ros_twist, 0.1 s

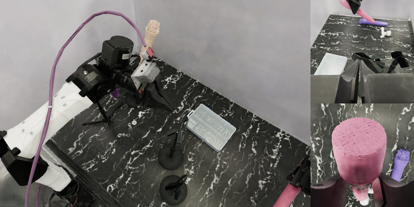R 488 -314 214, 49 10 -86, 12 -99 -5, 35. L 369 111 395, 16 -98 -11, -99 -16 -2, 0. Camera 149 -3 853, 39 29 -87, 61 -79 0

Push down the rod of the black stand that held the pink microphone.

right_twist: {linear: {x: 0.019, y: -0.087, z: -0.082}, angular: {x: -0.06, y: 0.21, z: -0.14}}
right_gripper: {position: 0.000}
left_twist: {linear: {x: 0.018, y: -0.099, z: 0.024}, angular: {x: -0.09, y: 0.00, z: -0.20}}
left_gripper: {position: 0.000}
